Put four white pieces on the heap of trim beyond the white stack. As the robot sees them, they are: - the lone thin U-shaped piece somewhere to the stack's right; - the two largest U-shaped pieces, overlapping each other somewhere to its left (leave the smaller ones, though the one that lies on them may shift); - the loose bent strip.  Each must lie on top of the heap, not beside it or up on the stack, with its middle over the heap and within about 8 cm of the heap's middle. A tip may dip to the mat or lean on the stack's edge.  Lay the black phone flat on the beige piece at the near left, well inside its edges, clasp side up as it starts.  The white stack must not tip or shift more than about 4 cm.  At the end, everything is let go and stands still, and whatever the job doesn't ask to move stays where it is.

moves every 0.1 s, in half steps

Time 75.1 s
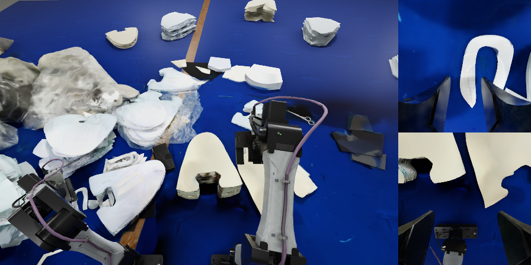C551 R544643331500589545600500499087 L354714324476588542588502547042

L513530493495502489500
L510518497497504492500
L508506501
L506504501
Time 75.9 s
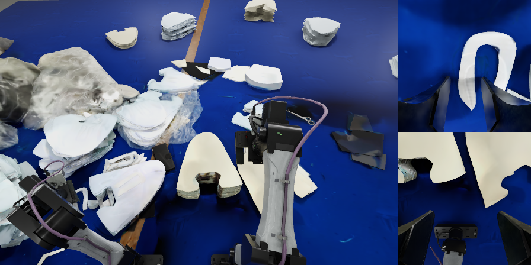C551 R544643331500589545600500499087 L354717323480589541589500545042

L502502500
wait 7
L502502500500500500460
L502502500500498500460
L502502498500498500475
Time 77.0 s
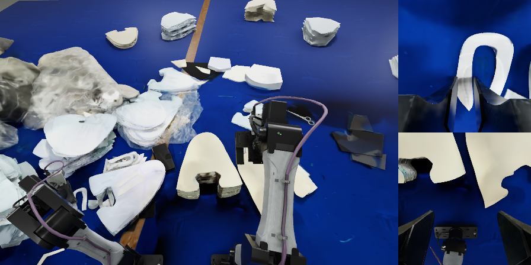C551 R544643331500589545600500499087 L354717324480589541589499545021

L502504496500498500479
L503504494500498500479
L505504494498498498479
L504504496
L504504496
L504504496
L502504496
L504504496
L502502496
L502502496
L502502496
L502486498
L502470498
L500442500500500500490
L498414500500502500490
L491378511504512500490
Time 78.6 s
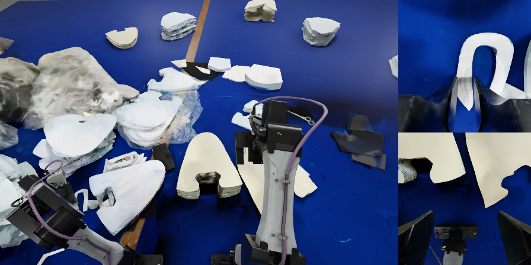C551 R544643331500589545600500499087 L357715322486592538589495545021

L479344528508522505490
L481336550513538509490
L501354556511550507490
L542392566506570503490
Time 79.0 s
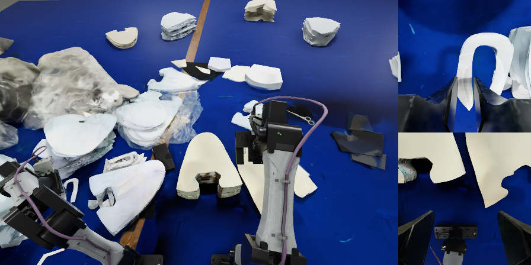C551 R544643331500589545600500499087 L353695328489590543594496533021

L573422581500586498490
L603444598496600498490
L619452603496608502490
L625452600499610506490
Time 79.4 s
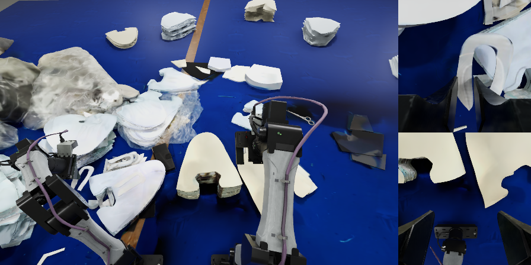C551 R544643331500589545600500499087 L368690344511591539599494487021

L621452600501610508490
L615462599505610509490
L613474601509610507490
L611496603511600507490
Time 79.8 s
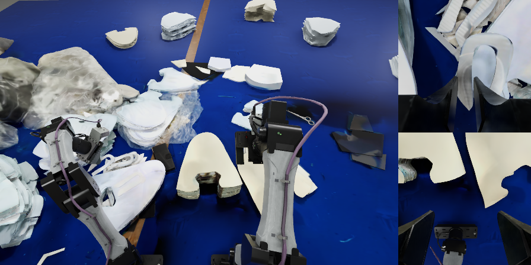C551 R544643331500589545600500499087 L387689362527592528578496438021

L609510607515588509490
L587530597518572504490
L568542589518560498490
L538546570515544491490
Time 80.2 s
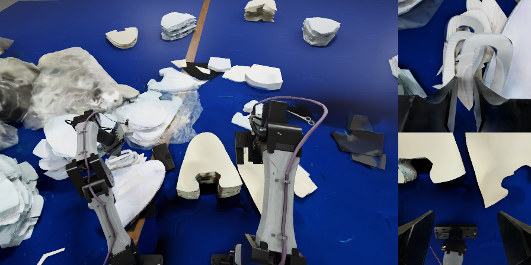C551 R544643331500589545600500499087 L402699376536591519551498414021

L519546554511534489490
L509534533509524491490
L510520521509520491490
L509506511511514495490
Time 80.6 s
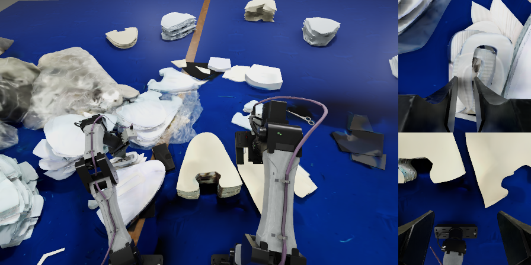C551 R544643331500589545600500499087 L403710380542590514542495409021

L507500515512510497490
L505498514512508499490
L500486524518506502490
L497476528518506502490
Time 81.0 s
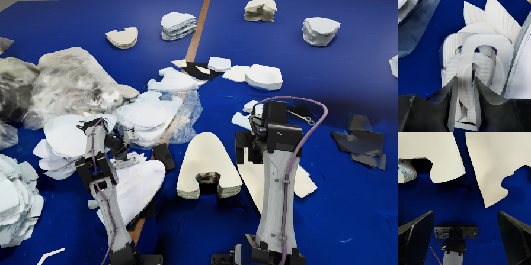C551 R544643331500589545600500499087 L404713378544589512541492409021

L496476526518506502490
L496476526518506502490
L496476526518506502490
L498476526518506502490
L498476526516506501490
L498476526516506501490
L498476526516506501490
L498476526516506501490
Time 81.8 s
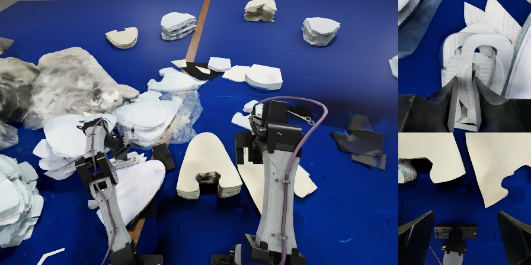C551 R544643331500589545600500499087 L404713379544589512540493409021

L498476524516506503490
L496478520514504503490
L497478514510502503490
L497480506
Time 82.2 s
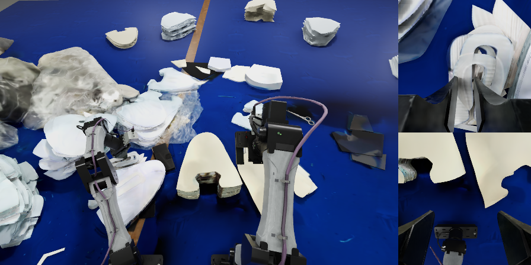C551 R544643331500589545600500499087 L404713381544588516538497408021

L500480504
L500480502
L500480502
L498482502
L498486500
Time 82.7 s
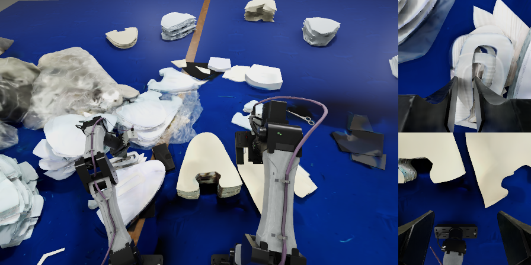C551 R544643331500589545600500499087 L404711382544588517538499408021

L498494500
hold
L500504498
L500504496
L500504496
L500504496
L500504496
L502504496498500500523
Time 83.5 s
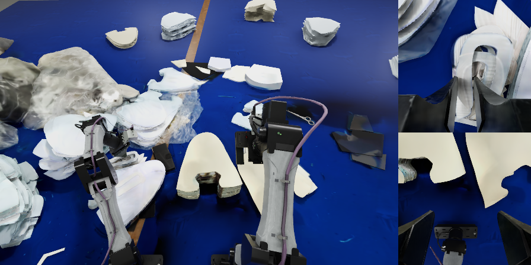C551 R544643331500589545600500499087 L404710382543588518538500408021

L502504498498500500523
L500502496498500500520
hold
L500486496
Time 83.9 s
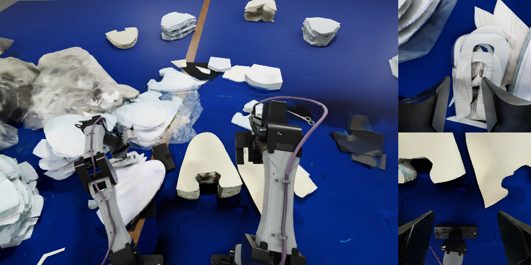C551 R544643331500589545600500499087 L404710382543588518538500408043

L502472498
L499446490498494502500
L496434480495490506500
L485426446489480511500
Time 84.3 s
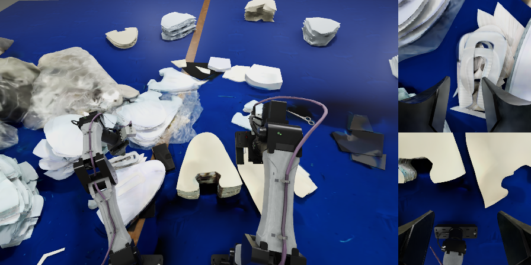C551 R544643331500589545600500499087 L403703382542588521540502408043

L469406427490470521500
L444414392488474525500
L417434376488478525500
L394478362484482521500
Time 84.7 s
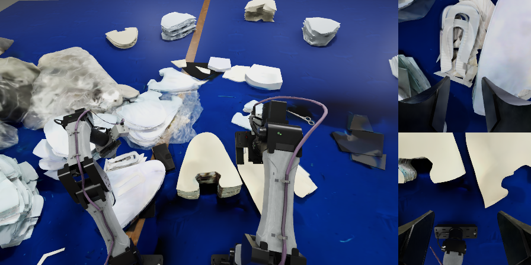C551 R544643331500589545600500499087 L400687369534591522548503413043

L385512353481484514500
L392528349481482512500
L395524352485480513500
L399518354491478515500
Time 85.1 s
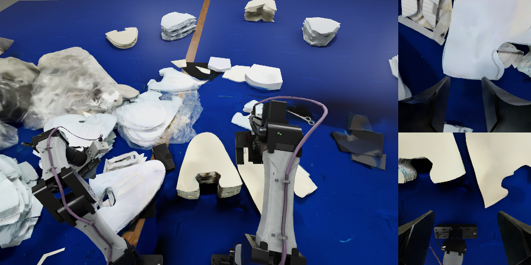C551 R544643331500589545600500499087 L382689342529594518563495422043

L399516356493476515500
L401524354493474515500
L401532354493472515500
L407540351490470517500
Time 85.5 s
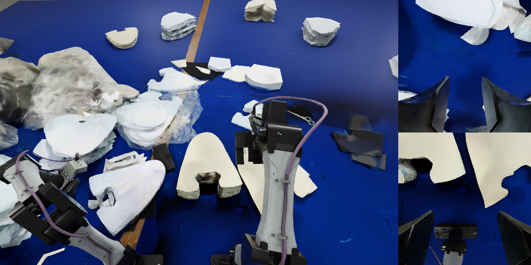C551 R544643331500589545600500499087 L368691318522595522577496436043

L410540349490468517500
L414542349492466519500
L414544347492466521500
L423544356490468521500
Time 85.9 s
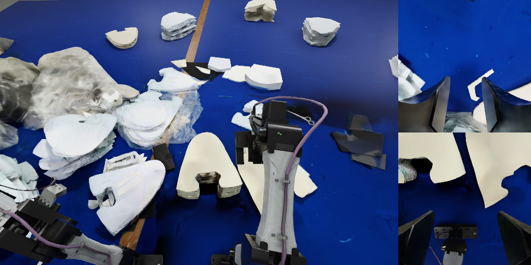C551 R544643331500589545600500499087 L356697293512596524590500455043

L428544365490470521500
L440542388490476519500
L449542403491482515500
L462546432491490511500
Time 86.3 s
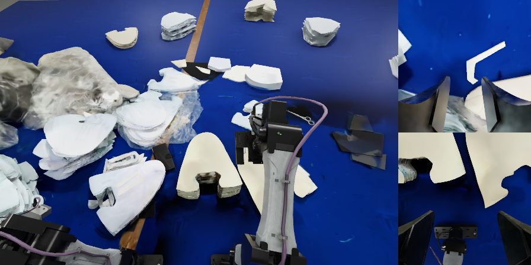C551 R544643331500589545600500499087 L347701276501597525595507470043

L472554451491494509500
L487562471490498503500
L492562479490500501500
L492550481490502499500
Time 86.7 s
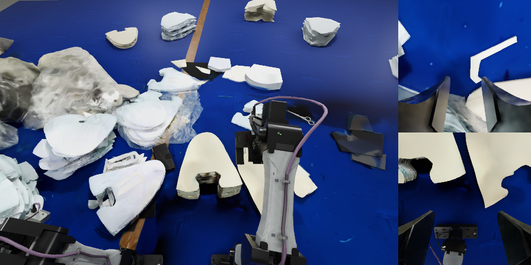C551 R544643331500589545600500499087 L345705274497597525596510472043

L496544484490502497500
L498540482490502495500
L502540482490500495500
L502540482491500493500
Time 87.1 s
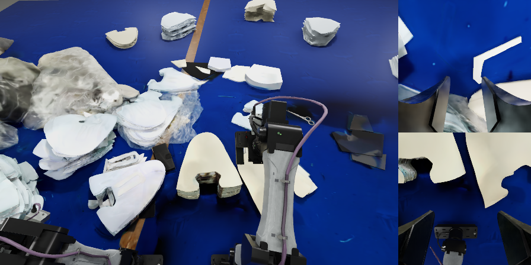C551 R544643331500589545600500499087 L344705274495597525595512472043

L504540482491500493500
L503534484491500493500
L503520486494500497500
L499506492
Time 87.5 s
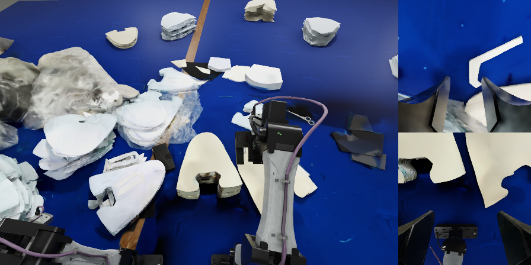C551 R544643331500589545600500499087 L345710272498598521595508471043

hold
hold
hold
L502496502
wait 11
L502502496500500498500
L503504490500502496500
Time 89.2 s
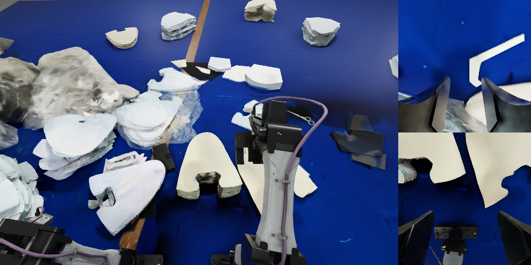C551 R544643331500589545600500499087 L345710271497598521595509471043

L505510486499502494500
L507516487499502492500
L511526489499500488500
L513534491499500486500
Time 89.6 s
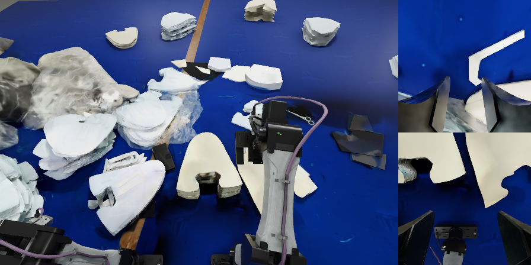C551 R544643331500589545600500499087 L345711270498598521595508471043

L515538493499500484500
L514536495499500486500
L513530495499500486500
L513528495499500488500
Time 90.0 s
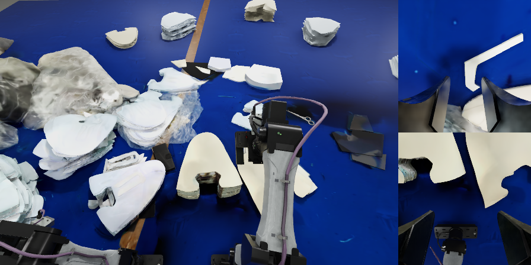C551 R544643331500589545600500499087 L346714270501598520595505471043

L513528495499500488500
L511526495499500488500
L511524495499500488500
L510524497499500488500
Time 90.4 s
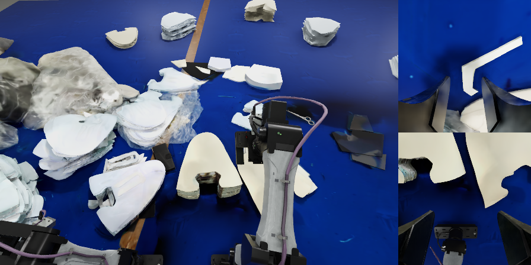C551 R544643331500589545600500499087 L347716270504598520596502470043

L508518497499500490500
L506514497499500492500
L506512497499500494500
L506512497501500494500
L506512497499500494500
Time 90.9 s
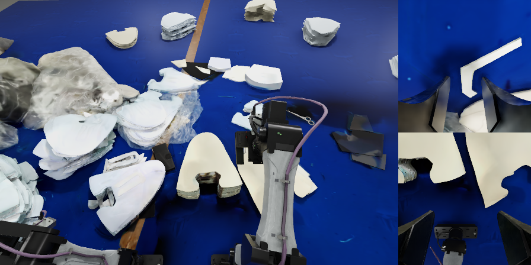C551 R544643331500589545600500499087 L347717270505598520596501470043

L506512497501500494500
L504508496
L502506496
L502506498
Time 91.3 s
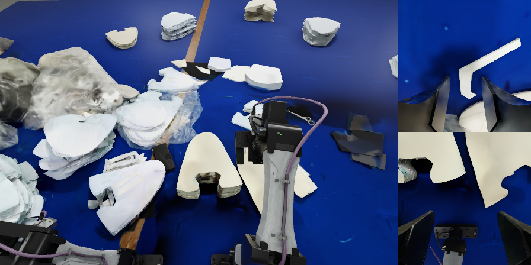C551 R544643331500589545600500499087 L347718270507598520595500470043

L502506498
L502506498
L502506498
L502506498500498498460
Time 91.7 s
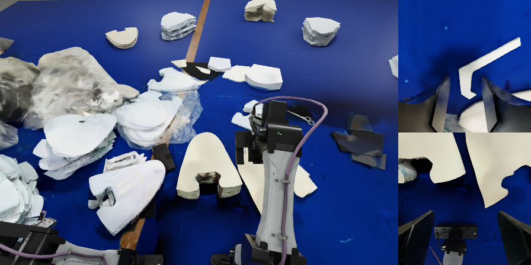C551 R544643331500589545600500499087 L347718270507598520595500470043

L502506498500498498460
L504506500498498498474
L502506502500500498485
L502506502500500498485
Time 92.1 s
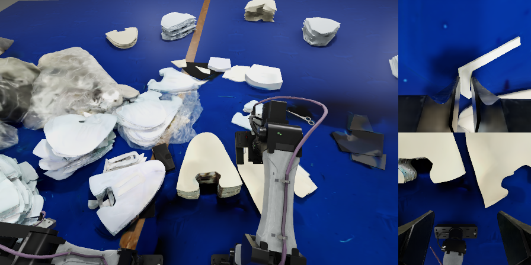C551 R544643331500589545600500499087 L347718269507598520595499470015

L502506502500500500485
L502506502
L502506502
L502506502
L502506502
L502506502
L502506502
L502506502
L502506502
L502488502
L502470502
L507454515498502498490
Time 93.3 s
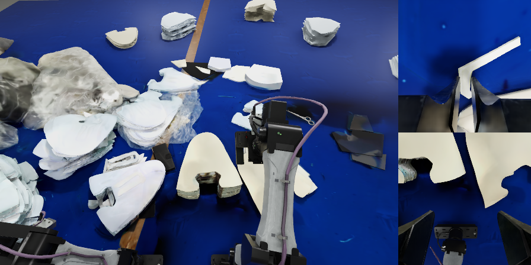C551 R544643331500589545600500499087 L348718269508598520595498470015

L507440529498504498490
L516428564498512498490
L529422593498516496490
L547412625498522496490
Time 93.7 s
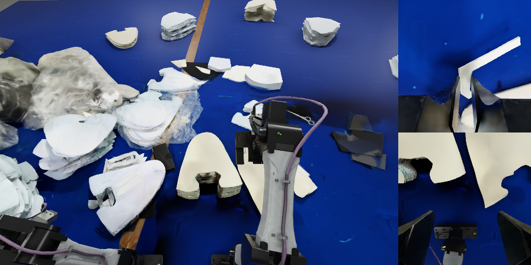C551 R544643331500589545600500499087 L350712278515597518593492464015

L553402640498524496490
L561394644500524498490
L567390645500522498490
L575400644502520498490
